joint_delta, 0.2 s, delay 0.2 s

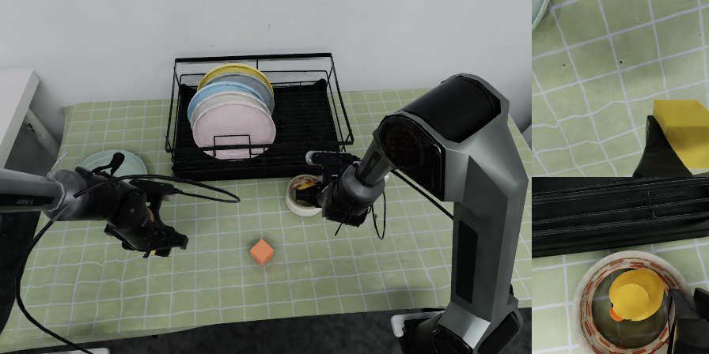R joints 31 121 -34 49 -31 -12, 328 -201 34, 56 -9 -82, -15 -99 0, 10. L joints -34 105 -38 0 24 -20, 219 153 69, 3 -2 -100, -29 -96 1, 31. Camera -30 -23 702, 52 -6 -85, -10 -99 1

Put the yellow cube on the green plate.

R500501499499499502490 L742589337494611509469
